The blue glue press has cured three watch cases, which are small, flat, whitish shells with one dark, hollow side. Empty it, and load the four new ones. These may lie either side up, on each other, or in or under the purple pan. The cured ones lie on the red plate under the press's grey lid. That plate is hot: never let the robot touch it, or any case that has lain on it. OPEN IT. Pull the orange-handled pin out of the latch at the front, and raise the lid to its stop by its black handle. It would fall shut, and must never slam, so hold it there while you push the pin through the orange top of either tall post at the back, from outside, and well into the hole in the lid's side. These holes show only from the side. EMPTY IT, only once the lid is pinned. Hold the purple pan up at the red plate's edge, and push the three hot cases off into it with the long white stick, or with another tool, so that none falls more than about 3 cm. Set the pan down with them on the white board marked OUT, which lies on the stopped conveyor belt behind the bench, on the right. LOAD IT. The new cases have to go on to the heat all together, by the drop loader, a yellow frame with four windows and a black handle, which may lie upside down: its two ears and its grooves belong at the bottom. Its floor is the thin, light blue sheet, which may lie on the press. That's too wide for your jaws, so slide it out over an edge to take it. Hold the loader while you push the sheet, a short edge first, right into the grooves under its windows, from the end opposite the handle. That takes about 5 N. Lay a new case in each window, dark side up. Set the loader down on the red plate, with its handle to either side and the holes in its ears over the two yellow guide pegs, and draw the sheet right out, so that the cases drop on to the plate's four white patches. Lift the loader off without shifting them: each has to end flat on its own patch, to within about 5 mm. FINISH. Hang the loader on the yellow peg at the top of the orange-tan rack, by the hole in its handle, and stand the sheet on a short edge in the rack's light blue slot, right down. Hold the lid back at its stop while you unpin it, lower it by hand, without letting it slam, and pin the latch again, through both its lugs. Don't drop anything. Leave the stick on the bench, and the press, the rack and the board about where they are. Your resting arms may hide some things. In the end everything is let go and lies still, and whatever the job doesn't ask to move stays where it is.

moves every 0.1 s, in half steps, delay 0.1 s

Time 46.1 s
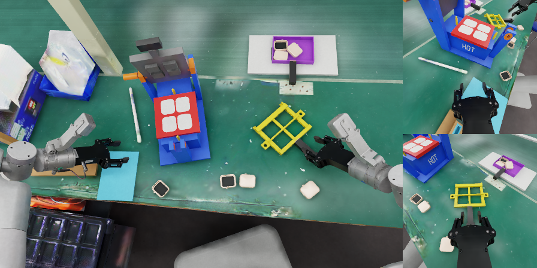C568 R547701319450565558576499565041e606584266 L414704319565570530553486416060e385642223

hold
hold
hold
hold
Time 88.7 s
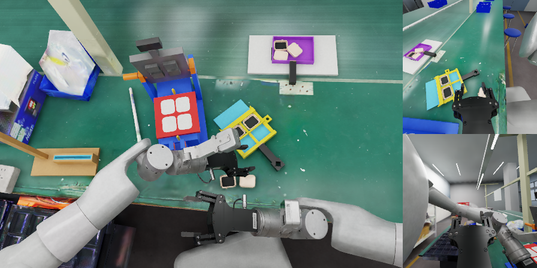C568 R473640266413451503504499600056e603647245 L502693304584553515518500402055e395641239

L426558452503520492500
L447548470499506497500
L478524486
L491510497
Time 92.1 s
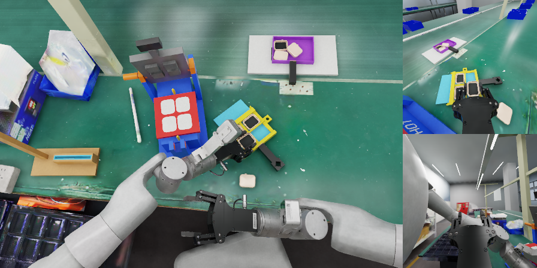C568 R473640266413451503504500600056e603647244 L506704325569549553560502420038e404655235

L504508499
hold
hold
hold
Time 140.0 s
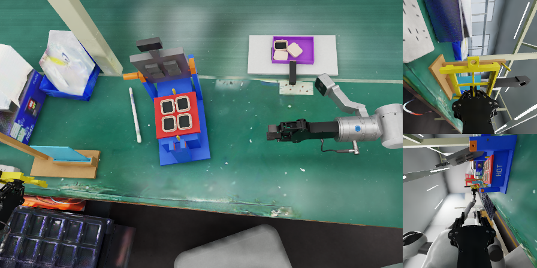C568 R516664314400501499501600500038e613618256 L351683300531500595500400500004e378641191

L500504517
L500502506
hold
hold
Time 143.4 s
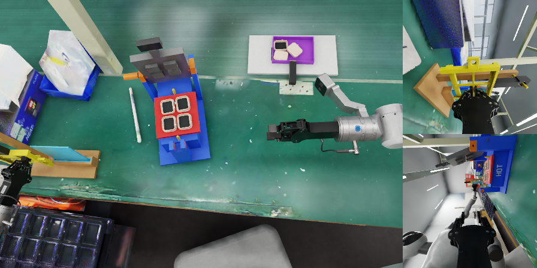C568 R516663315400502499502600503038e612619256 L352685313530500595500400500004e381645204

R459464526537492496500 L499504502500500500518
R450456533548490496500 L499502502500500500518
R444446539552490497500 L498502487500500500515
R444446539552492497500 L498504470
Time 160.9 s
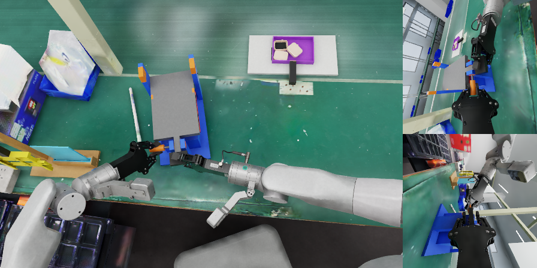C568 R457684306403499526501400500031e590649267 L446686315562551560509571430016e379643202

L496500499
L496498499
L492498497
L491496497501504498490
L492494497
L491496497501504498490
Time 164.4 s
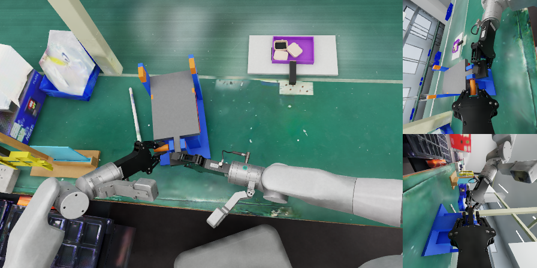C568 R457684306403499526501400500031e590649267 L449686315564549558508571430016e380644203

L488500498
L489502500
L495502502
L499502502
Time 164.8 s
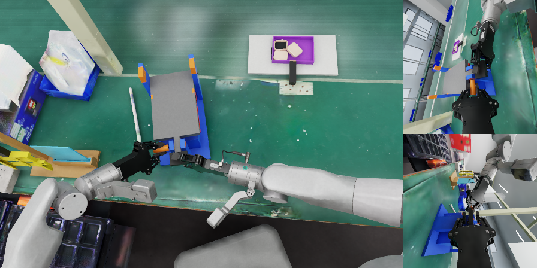C568 R457684306403499526501400500031e590649267 L449685314565549558508572431016e380644202

L505502504
L511502504
L509502503
L504502501
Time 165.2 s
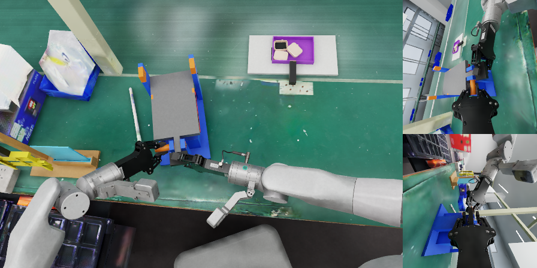C568 R457684306403499526501400500031e590649267 L450685315564549558508571431016e380644203

L504502501
L504502501
L504502501
L504502501
L504502501
L504502501
L504502501
L504502501
L504502501
L504502501
L504502501
L504502501499500502519
L504502501499500502519
L502502501497498501516
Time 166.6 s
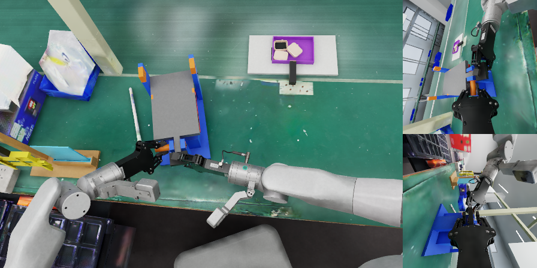C568 R457684306403499526501400500031e590649267 L452685314565549558508572431030e380644203

L490506503
L493502502
L493502502
L495502502
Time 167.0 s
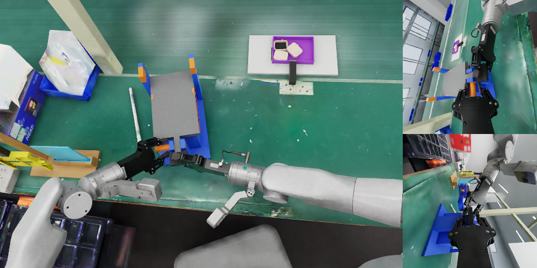C568 R457684306403499526501400500031e591649267 L451685315564550558508571430033e380644203

R518500496 L495502502
R535500491 L495502502
R559504483 L463482478
R576504478 L429462454
R585508475 L420452439
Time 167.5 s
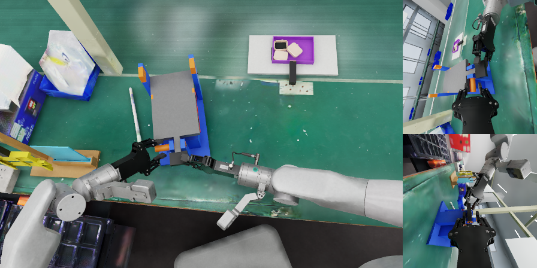C568 R467683304403497526502400499031e597644265 L444681311564550559509571430033e378639198

R583510475 L424454439
R565510479 L456474463
R547508483 L488492487
R523504489 L508498494
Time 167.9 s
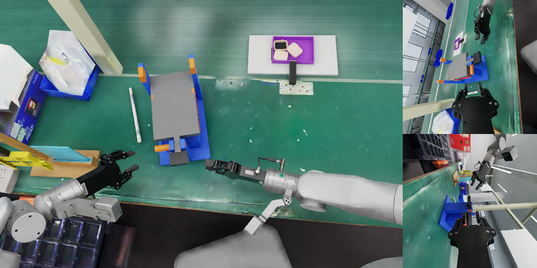C568 R480684301404498526502400499031e603637262 L433676303563551559508571430033e373629189

R509504493 L508498496
R502502494 L508498496
R502502494 L508498496
R500502494 L505500498
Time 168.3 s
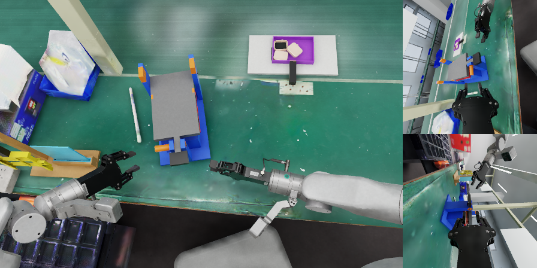C568 R481684301404498526502400500031e604635261 L434676303563551558508571430033e373629189

R499502496
hold
hold
hold
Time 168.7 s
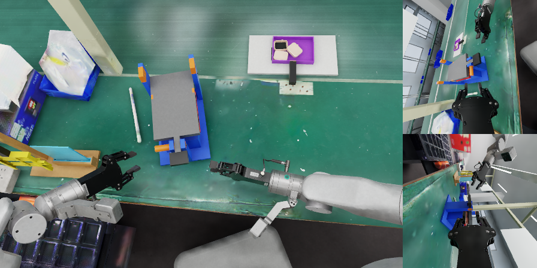C568 R481684300403498526502400500031e605635261 L434676303564551558508571430033e373629189

hold
hold
hold
hold
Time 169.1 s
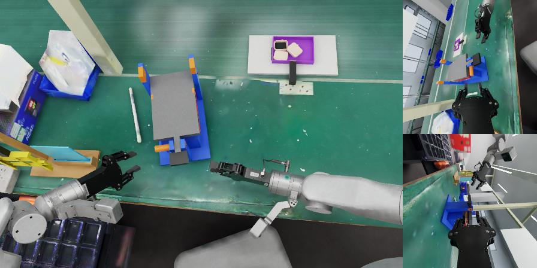C568 R481684300403498526502400500031e605635261 L434676303564551558508571430033e373629189

hold
hold
hold
hold
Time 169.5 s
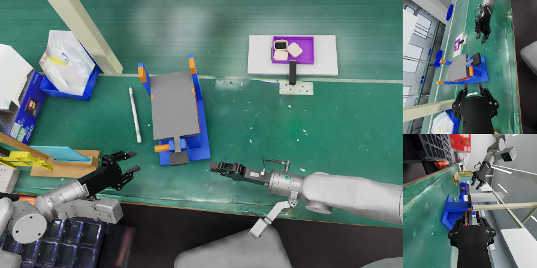C568 R481684300403498526502400500031e605635261 L434676303564551558508571430033e373629189

hold
hold
hold
hold
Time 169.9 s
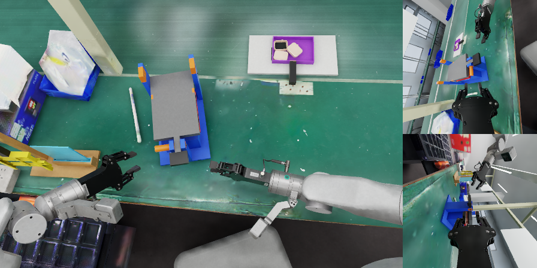C568 R481684300403498526502400500031e605635261 L434676303564551558508571430033e373629189

done
